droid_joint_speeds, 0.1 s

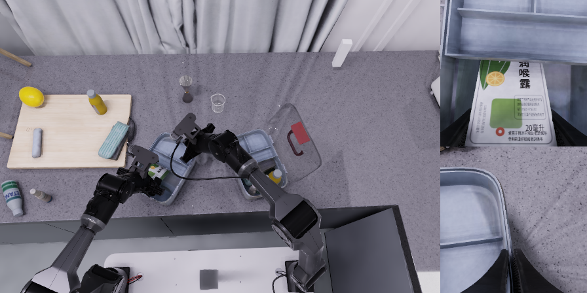R joints 38 111 -98 11 44 -20, 396 55 92, 37 49 -79, 79 -61 -1, 3. L joints -23 75 -58 -4 52 7, 282 167 84, 36 -20 -91, -47 -88 1, 53. Camera -1 0 1013, 38 -5 -92, -4 -100 4

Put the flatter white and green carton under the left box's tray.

[0.02, 0.00, 0.01, -0.02, -0.01, 0.03, 1.00, -0.20, 0.07, 0.32, 0.35, -0.75, -0.68, 0.87]
